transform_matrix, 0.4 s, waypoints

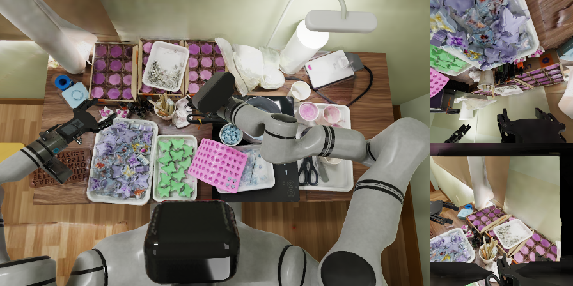R 405 -6 223, 53 45 -72, 72 -69 10, 65. L 360 277 177, 70 -58 -42, 64 77 0, 65. Camera 147 -2 896, 16 -7 -98, 0 -100 7
right matrix: 0.448 0.720 0.529 0.405 0.569 -0.687 0.453 -0.006 0.689 0.098 -0.718 0.223; gripper: 0.065
left matrix: -0.320 0.641 0.698 0.360 0.273 0.768 -0.580 0.277 -0.907 0.004 -0.420 0.177; gripper: 0.065

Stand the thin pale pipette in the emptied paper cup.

done
